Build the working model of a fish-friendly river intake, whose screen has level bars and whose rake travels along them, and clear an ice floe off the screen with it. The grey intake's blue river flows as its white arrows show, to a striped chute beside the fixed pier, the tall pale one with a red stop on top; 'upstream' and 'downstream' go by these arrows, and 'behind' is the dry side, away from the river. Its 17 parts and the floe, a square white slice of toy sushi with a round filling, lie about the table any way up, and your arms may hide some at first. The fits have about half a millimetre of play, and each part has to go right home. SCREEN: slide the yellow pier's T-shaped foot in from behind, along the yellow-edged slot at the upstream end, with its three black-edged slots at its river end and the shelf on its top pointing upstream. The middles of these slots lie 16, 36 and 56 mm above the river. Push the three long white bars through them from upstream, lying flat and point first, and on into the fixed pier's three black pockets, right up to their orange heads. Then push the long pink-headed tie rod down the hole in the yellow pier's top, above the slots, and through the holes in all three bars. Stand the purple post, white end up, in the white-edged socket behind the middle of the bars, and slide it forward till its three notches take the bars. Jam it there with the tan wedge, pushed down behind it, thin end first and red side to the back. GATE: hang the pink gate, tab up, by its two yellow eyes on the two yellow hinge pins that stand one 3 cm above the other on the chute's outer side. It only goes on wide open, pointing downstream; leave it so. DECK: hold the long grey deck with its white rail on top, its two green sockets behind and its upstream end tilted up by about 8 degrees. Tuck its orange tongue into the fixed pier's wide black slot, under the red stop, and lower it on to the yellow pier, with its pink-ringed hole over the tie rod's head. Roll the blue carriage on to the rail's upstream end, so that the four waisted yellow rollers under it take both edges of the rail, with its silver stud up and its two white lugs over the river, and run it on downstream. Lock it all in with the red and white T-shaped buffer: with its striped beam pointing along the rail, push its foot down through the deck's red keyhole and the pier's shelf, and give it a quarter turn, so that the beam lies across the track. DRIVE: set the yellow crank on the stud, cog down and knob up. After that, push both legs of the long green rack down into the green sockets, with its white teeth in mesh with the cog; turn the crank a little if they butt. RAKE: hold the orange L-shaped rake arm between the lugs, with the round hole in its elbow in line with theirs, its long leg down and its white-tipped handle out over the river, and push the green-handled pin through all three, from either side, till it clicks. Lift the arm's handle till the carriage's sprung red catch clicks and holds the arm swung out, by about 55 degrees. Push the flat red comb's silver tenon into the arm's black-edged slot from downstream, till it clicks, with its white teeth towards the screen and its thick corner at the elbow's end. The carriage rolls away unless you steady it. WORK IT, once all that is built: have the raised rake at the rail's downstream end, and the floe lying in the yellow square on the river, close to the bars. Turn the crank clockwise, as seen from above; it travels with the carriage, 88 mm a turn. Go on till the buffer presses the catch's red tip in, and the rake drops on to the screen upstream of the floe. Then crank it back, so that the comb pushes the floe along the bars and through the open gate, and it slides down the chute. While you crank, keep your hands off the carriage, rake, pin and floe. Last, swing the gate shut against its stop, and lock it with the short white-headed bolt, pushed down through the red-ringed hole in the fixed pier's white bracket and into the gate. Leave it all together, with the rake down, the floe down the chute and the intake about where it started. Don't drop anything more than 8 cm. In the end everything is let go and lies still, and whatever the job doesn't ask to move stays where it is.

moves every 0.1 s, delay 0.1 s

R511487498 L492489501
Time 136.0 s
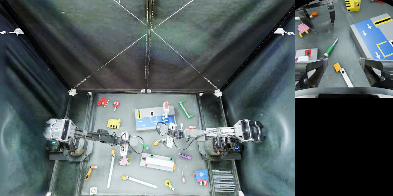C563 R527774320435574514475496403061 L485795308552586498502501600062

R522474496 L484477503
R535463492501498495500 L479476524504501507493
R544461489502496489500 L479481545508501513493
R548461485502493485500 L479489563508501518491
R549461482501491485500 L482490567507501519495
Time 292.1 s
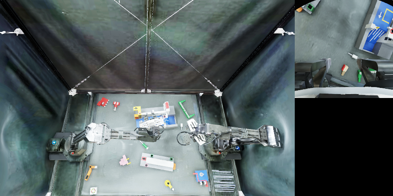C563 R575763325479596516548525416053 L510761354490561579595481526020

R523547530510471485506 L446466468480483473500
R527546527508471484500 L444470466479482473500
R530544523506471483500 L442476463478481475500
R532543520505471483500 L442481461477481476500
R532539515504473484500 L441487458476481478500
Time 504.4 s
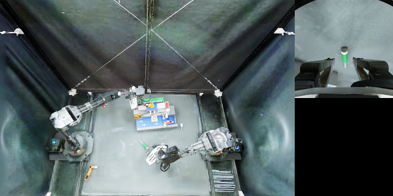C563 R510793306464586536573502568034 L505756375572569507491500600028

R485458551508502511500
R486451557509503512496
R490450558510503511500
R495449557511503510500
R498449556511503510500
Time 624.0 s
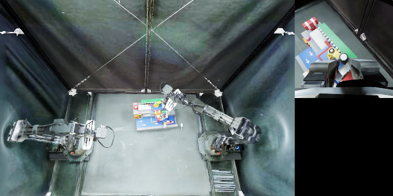C563 R534750374448577536442499418016 L439741309530595498503501600000

R499499506
R499498508
R499499506
R499498506
R498498506
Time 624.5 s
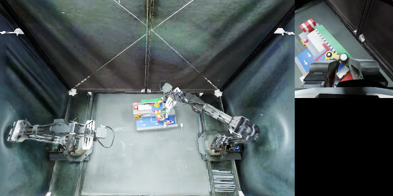C563 R533750376448577536442499418016 L439741309530595498503501600000

R497498507
R497498508
R496498507
R497498507
R495498505
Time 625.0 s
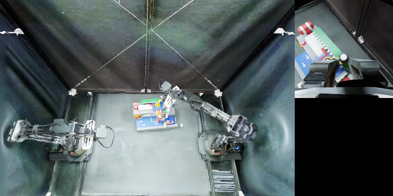C563 R532750379448577536443499418016 L439741309530595498503501600000

R493497504
R494498503
R493497501
R492498500
R493498500
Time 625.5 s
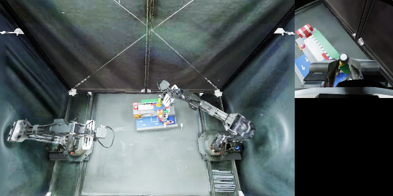C563 R530750380448577536443499418015 L439741309530595498503501600000

R495499500
R496499500
R497498500
R498499500
hold
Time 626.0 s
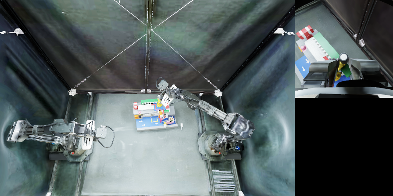C563 R528750381447577536443499418015 L439741309530595498503501600000

hold
hold
hold
hold
hold
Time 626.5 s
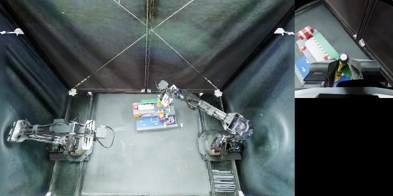C563 R528750381447577536442499418015 L439741309530595498503501600000

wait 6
R506500499
R512501499501500501500
R516501498
R518500497
R516501492
R514502488
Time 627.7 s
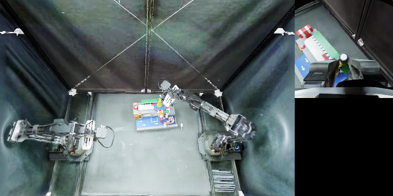C563 R531750380446576537442499418015 L439741309530595498503501600000

R512502485
R510502482
R507503481
R504503479
R501503478
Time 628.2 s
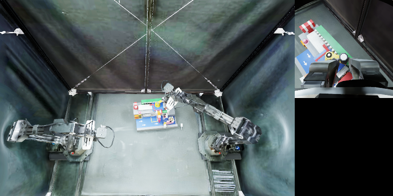C563 R535750375447576538441499419015 L439741309530595498503501600000

R498503477
R495504478
R494503481
R496504485
R496502488
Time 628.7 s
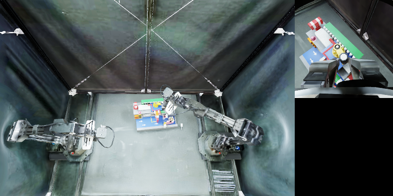C563 R533750368446576538441499419015 L439741309530595498503501600000

R496502491
R494501492
R494501493
R493501493
R493502494
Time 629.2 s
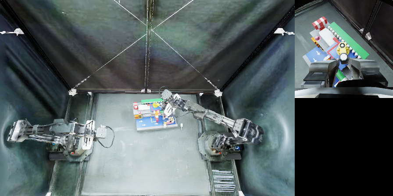C563 R531750366446576537442499419015 L439741309530595498503501600000

R495501495
R497501497
R499501498
R499501499
R499501498
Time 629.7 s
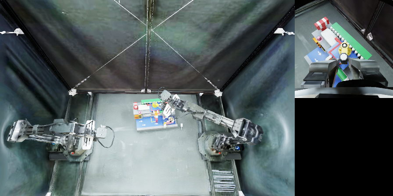C563 R530750365446576537442499419015 L439741309530595498503501600000

R499500498
R499501498
hold
R500502499
hold
